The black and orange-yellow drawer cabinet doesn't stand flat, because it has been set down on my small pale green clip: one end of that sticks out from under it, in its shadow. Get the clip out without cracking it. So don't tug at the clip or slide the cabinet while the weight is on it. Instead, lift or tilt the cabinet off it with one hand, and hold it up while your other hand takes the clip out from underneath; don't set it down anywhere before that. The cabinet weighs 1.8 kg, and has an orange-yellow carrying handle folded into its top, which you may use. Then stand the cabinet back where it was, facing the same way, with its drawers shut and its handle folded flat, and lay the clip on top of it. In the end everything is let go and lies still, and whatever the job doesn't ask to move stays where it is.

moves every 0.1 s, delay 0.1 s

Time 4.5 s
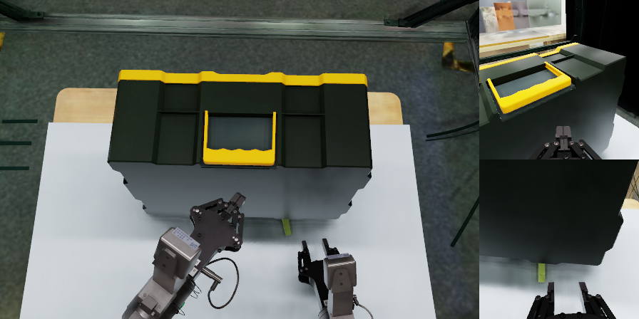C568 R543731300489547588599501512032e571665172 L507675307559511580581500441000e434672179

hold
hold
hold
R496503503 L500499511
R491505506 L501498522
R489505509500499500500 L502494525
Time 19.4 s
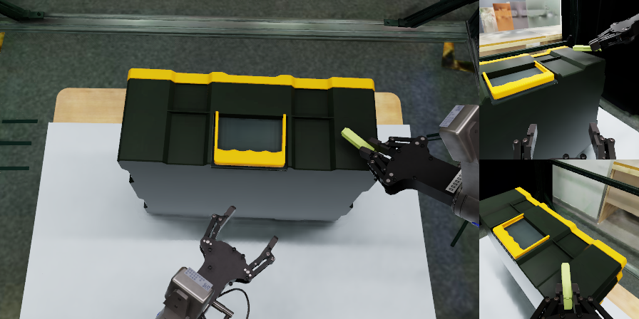C568 R549659320435547559567500574011e631622210 L511674295559510580581500441069e423668178

R500508503
R501506502
R501506502
R501507502
R501506502
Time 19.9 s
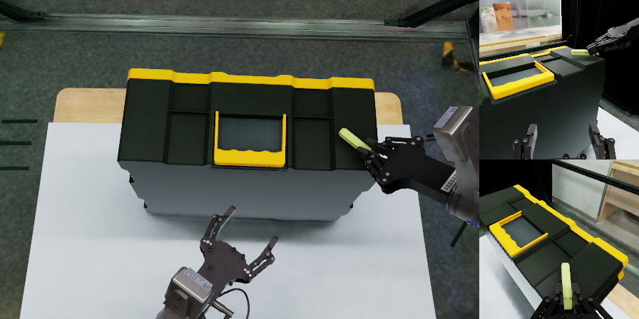C568 R549662321435547559567500574011e631620211 L511674295559510580581500441069e423668178

R501503501
hold
hold
hold
R501501501500501500515
R500501501500501500515
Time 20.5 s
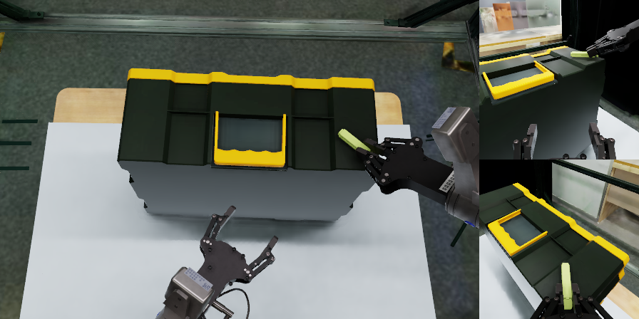C568 R549663321435547560568500574012e632619212 L511674295559510580581500441069e423668178

R500501500500500500511
hold
hold
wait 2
R503492497
R506484494
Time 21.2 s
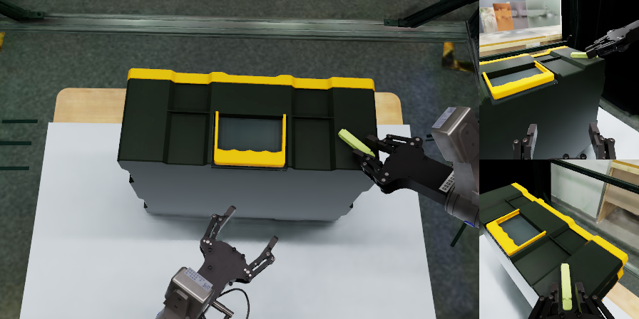C568 R550663321435547559568500574023e631620211 L511674295559510580581500441069e423668178

R510475491501500501523
R514471488501500501523
R517471487502501501539
R517471486502501501528
R510483492501501500517
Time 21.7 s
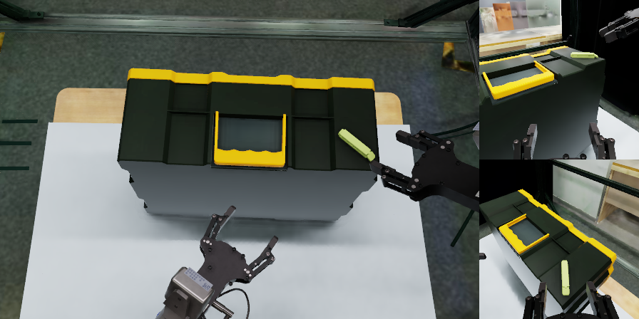C568 R556652315434547559567501574060e628629202 L511674295559510580581500441069e423668178

R504493499
hold
hold
hold
hold
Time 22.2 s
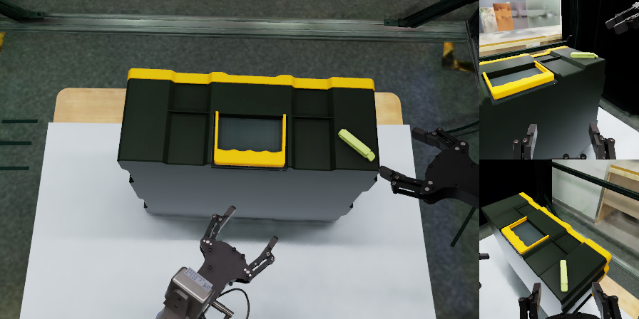C568 R558649314435547560567500574068e627631199 L511674295559510580581500441069e423668178

hold
hold
hold
hold
hold
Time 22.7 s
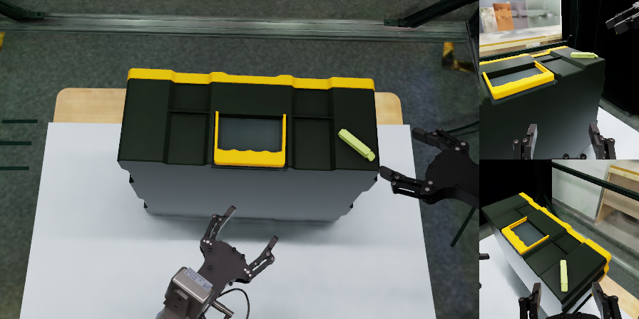C568 R558649314435547560567500574068e627631199 L511674295559510580581500441069e423668178

hold
hold
hold
hold
hold
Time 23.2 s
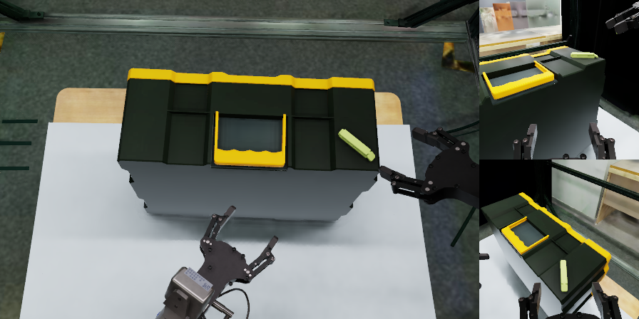C568 R558649314435547560568500574068e627631199 L511674295559510580581500441069e423668178

done
